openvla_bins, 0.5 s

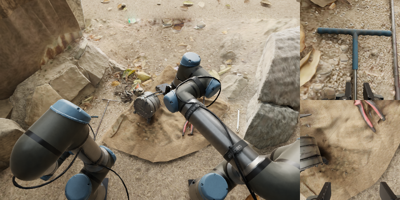R 122 30 952, -12 63 77, 58 67 -46, 72. L -437 197 1163, 19 10 98, 98 -2 -19, 22. Camera 1110, -1 -55 -83

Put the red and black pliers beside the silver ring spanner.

128 128 128 128 128 128 211 130 118 112 127 128 131 64
